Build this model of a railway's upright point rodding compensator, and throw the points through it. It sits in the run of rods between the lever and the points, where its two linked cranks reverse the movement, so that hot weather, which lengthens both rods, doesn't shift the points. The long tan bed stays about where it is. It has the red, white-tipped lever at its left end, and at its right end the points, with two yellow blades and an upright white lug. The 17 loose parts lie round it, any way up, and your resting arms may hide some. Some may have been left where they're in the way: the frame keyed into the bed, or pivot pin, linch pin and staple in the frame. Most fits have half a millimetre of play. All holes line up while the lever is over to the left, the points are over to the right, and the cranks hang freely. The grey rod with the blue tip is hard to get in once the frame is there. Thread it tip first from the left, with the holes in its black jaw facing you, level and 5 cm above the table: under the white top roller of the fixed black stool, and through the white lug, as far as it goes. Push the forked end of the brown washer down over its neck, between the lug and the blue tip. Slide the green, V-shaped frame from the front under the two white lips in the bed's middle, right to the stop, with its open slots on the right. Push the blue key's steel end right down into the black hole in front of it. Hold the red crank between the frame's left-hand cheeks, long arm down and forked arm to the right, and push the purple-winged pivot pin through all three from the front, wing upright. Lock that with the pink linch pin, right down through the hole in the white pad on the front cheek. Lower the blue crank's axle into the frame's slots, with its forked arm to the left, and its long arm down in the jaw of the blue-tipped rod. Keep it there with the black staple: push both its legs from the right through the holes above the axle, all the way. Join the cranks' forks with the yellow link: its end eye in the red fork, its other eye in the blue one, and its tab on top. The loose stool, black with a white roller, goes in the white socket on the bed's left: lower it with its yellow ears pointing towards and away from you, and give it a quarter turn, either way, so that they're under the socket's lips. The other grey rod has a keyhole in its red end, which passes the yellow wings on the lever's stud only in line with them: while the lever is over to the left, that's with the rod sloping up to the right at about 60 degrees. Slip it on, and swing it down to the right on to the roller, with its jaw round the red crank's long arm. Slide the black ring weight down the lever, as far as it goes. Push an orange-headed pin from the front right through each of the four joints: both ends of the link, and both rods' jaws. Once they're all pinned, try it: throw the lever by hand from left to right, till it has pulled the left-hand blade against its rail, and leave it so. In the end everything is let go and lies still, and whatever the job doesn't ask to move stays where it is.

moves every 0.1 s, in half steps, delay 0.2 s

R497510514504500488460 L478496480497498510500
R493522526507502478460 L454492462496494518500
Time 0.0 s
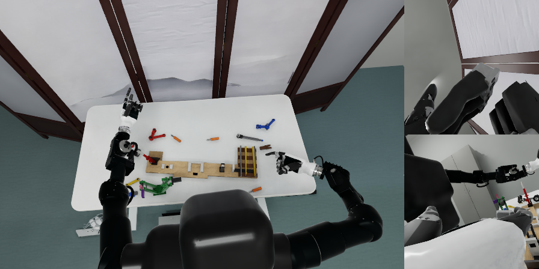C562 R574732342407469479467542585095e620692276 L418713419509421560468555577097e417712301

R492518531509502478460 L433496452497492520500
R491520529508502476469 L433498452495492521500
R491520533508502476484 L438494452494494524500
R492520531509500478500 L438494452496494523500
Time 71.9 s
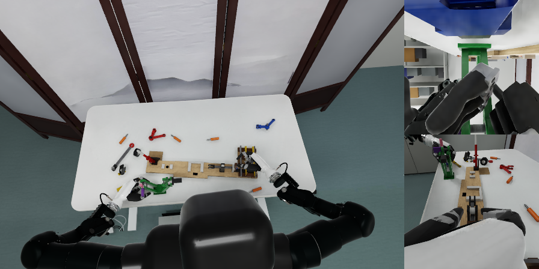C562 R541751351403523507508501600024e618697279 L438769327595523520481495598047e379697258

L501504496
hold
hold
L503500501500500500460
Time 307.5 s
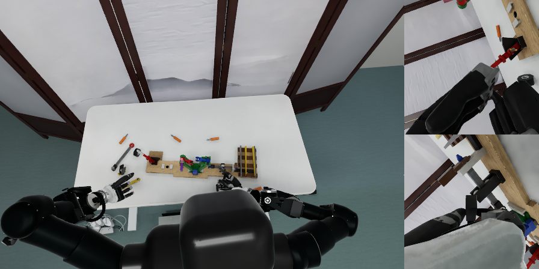C562 R526763336491534593439572468012e612710281 L421746335543513589463593504021e395647274

R495490515510490488494e493484528 L443486502506496511500
R494490513509492490494e495484527 L456488501505496509500
R497488516509496495494 L475492503
R496488518512490487494 L492496503
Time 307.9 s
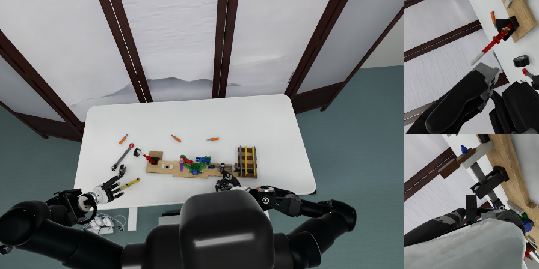C562 R525763337486529595447579468012e611708284 L410745335540514591457590505021e395645271

R495486521518484479494
R492484520513490484494
R493488515512490487494
R492490514513486484494e489480529
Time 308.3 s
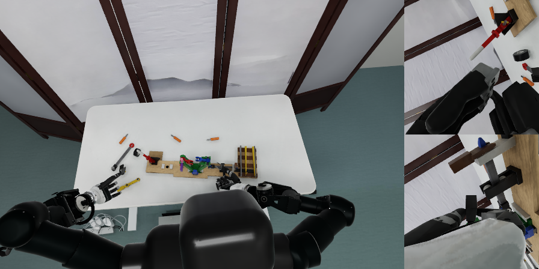C562 R525760341482522596460587473011e609706289 L408744335539514591456590506021e395645270

R495490515513488484494e489478529
R496480523516490486494
R495486517513490484494
R492490514512490487494
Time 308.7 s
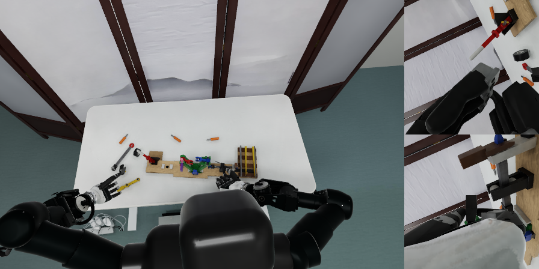C562 R525759343476516596471593477011e608704292 L408744335539513591456590506021e395645270

R492490514510490488494
R495494508506494493494e493486515
R496494506e497488510
R498492507
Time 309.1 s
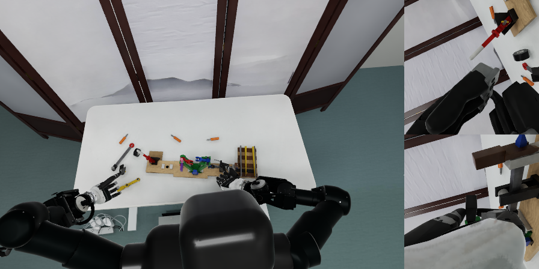C562 R524758345471512595482597482011e606702295 L408744335539513591456590506021e395645270

R499496504
R499496504
R499496504
hold
hold
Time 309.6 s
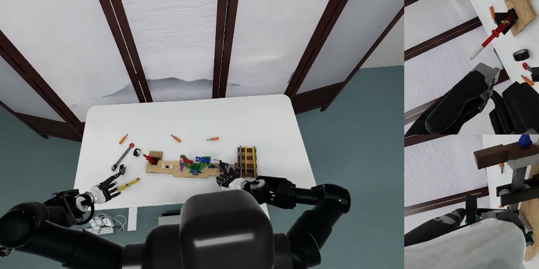C562 R524758346471511595482597483011e606701296 L408744335539513591456590506021e395645270

Re495476517
Re488450532
R498490507e482440538
R500492506e478436540
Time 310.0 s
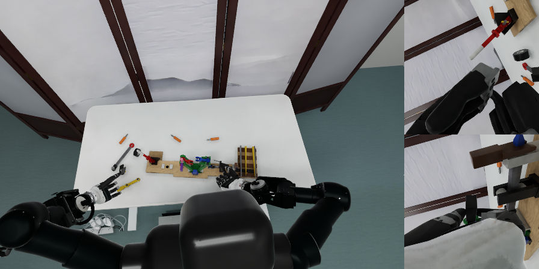C562 R524759345471512595482597482011e605698298 L408744335539513591456590506021e395645270

R500490506e470430541
R500486511e464426541
R504490511e458424541
R508494510e451422539
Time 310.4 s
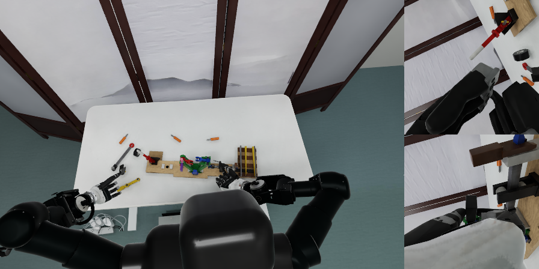C562 R524758345470512595482597482011e602688305 L408744335539513591456590506021e395645270

R510492511e444422538
R512494510e438424533
R512496510e432426529
R515496512e427430527
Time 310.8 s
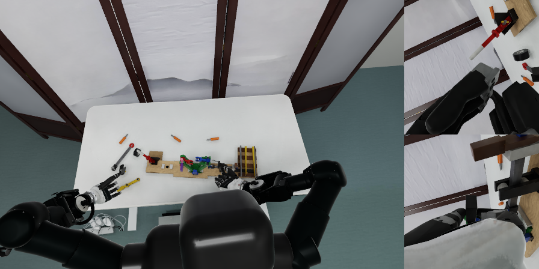C562 R523758344470512594481596481011e594678311 L408744335539513591456590506021e395645270

R515494512e423434522
R516494513505502496494e417438518
R513494512e424448513
R511492513506502498494
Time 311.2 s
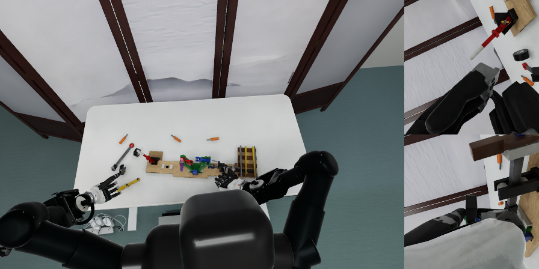C562 R523758344470513594481596481011e584669315 L408744335539513591456590506021e395645270

R517496511
R518500508
R508498505
R503498503
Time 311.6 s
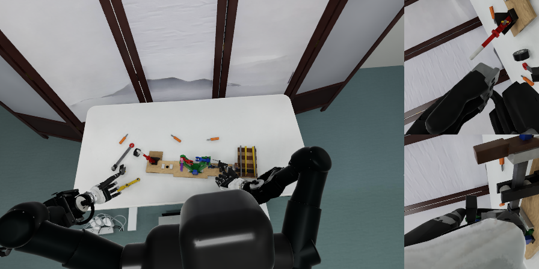C562 R523758345470511595481597483011e578665316 L408744335539513591456590506021e395645270

R504500501
R504502501
hold
hold
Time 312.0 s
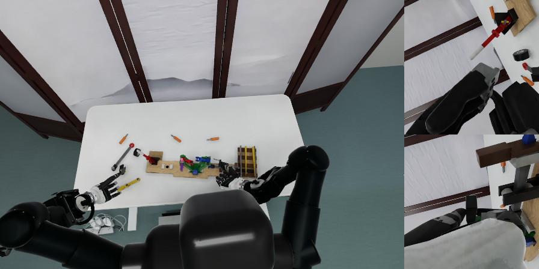C562 R524757346470511595481597483011e576664316 L408744335539513591456590506021e395645270

R500496506509492488494
R498492513517484477494
R493490515519480472494
R490490514521480471494
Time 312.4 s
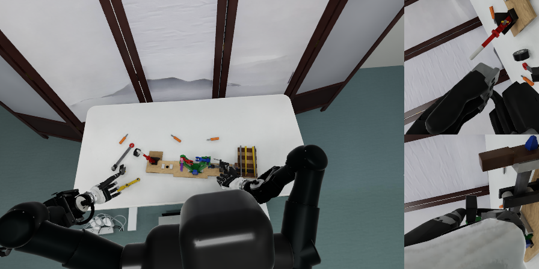C562 R525757347468509594488598487011e574663316 L408744335539513591456590506021e395645270

R493492509513488484494
R494498502503496497494
hold
hold
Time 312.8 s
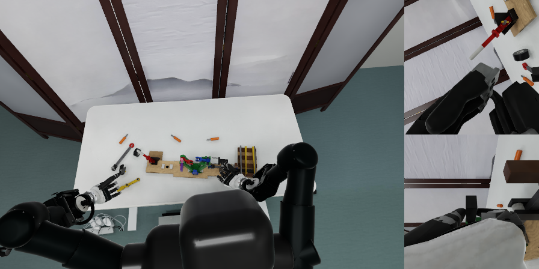C562 R524755349459504591503600497011e567660317 L408744335539513591456590506021e395645270

hold
R498500501
R496500499500496500494
R496498499
hold
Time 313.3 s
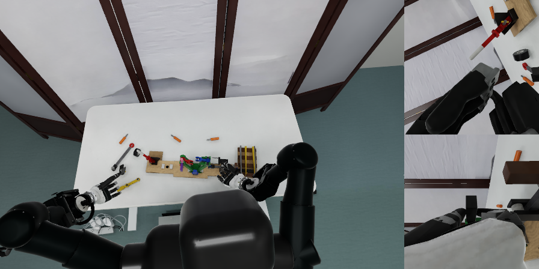C562 R524755349459504591503600497011e567660317 L408744335539513591456590506021e395645270

hold
hold
R496500501
R490500502
R488498502
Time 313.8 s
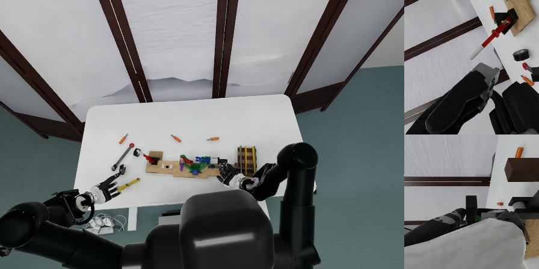C562 R523755349458504590503600497011e567660317 L408744335539513591456590506021e395645270

R494500500
R496500501e485498501
Re487496500
R496498499
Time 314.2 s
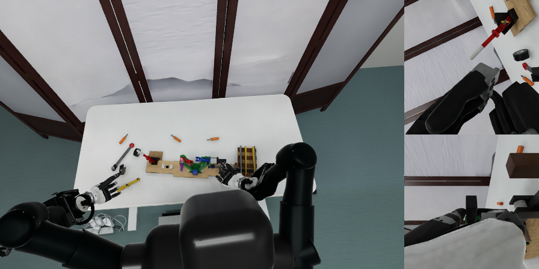C562 R522755350458504590503600497011e566660317 L408744335539513591456590506021e395645270

hold
hold
hold
R494500500
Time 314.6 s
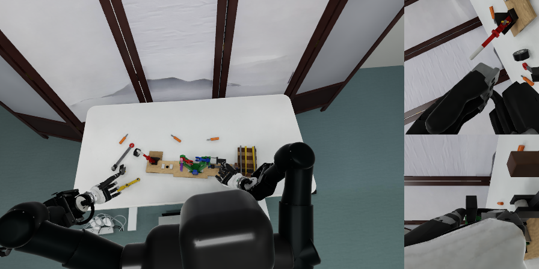C562 R522755350457504590503600497012e564659317 L408744335539513591456590506021e395645270

R489500500
R487498500
R492498501
R496500501
hold
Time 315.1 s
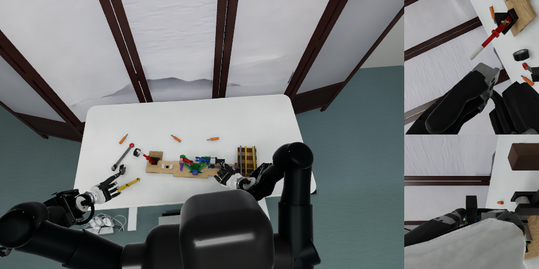C562 R520755350458504591503600497012e563660317 L408744335539513591456590506021e395645270

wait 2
R494498502
R490498502
R487500500
R487500500
R492500501
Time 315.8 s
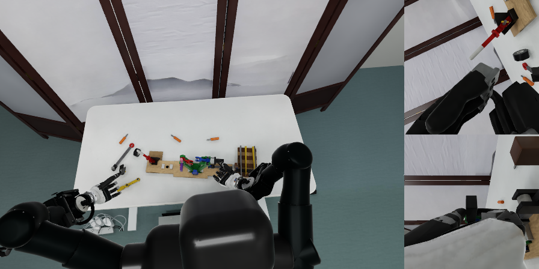C562 R519755350458504590503600497011e563660317 L408744335539513591456590506021e395645270

hold
hold
hold
R494500500
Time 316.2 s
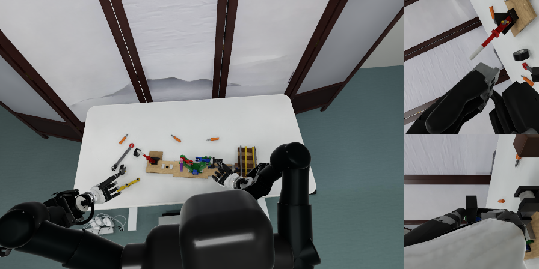C562 R518755350457504590503600497012e562660317 L408744335539513591456590506021e395645270

R490500502
R492500501
R494500500
R496498499
R496498499
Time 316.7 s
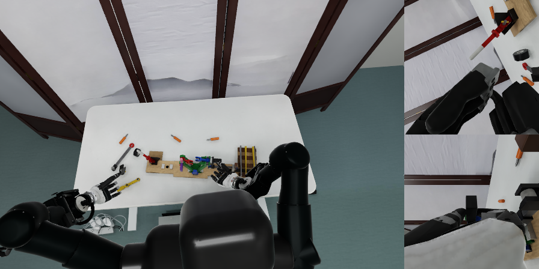C562 R517755350458504591503600497012e561660317 L408744335539513591456590506021e395645270

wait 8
R500500500500500500494
R502500499
R502500499499500498514
hold
hold
R504504501500502500494
R504504501500502500494
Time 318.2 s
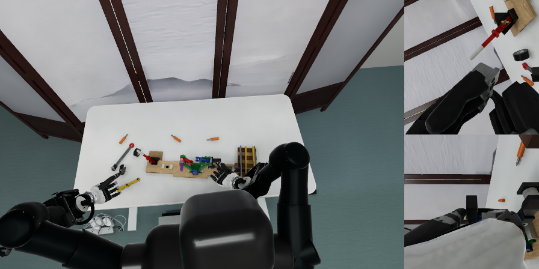C562 R516755350458504590504600497014e561660317 L408744335539513591456590506021e395645270

R504504501
hold
hold
hold
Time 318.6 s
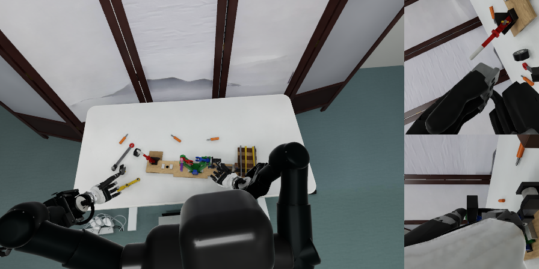C562 R516755350458504591503600497014e561660317 L408744335539513591456590506021e395645270

R502500499500500500489
R500500500500500500489
R500500500500500500493
R500500500500500500493
R500500500500500500493
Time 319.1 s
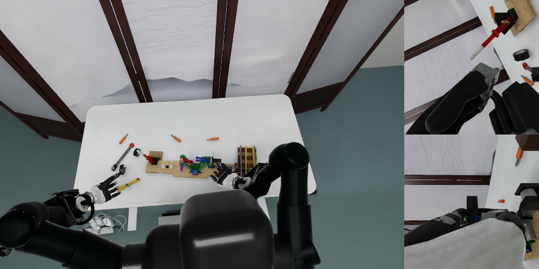C562 R517756350458504591504600497012e561660317 L408744335539513591456590506022e395645270

hold
hold
hold
hold
R497498499
R496498499
R496498499
R496498499
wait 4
R500498500
R500496500
R501498502
R501500504
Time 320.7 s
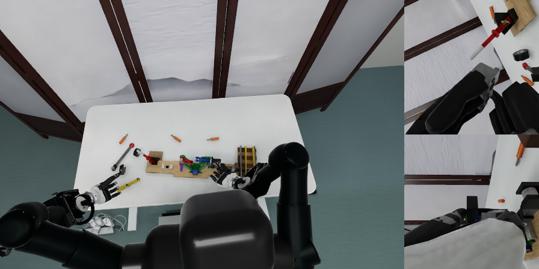C562 R516755350458505591504600497012e561660317 L408744335539513591456590506022e395645270

R501502502
R500504500
R501502497
R501500496
